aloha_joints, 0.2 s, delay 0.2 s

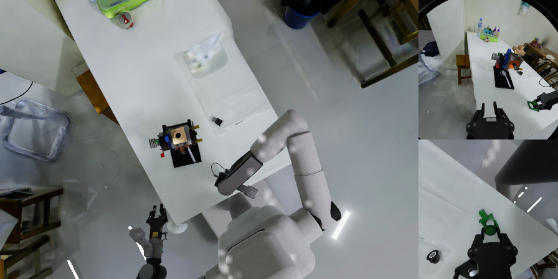R joints 91 19 -122 -117 -22 -17 61, 227 -26 43, 1 0 -100, -49 87 0, 35. L joints -3 117 69 -136 -87 -30 -2, 283 285 146, 70 -41 -59, -32 -91 25, 26. Camera 352 -34 1318, 5 -2 -100, -55 -84 -1
[-0.057, 2.043, 1.210, -2.365, -1.516, -0.526, -0.026, 0.37, 1.589, 0.327, -2.130, -2.035, -0.389, -0.291, 1.058, 0.50]

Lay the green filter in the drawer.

[-0.057, 2.043, 1.210, -2.365, -1.516, -0.526, -0.026, 0.38, 1.586, 0.298, -2.177, -2.010, -0.406, -0.275, 1.009, 0.00]
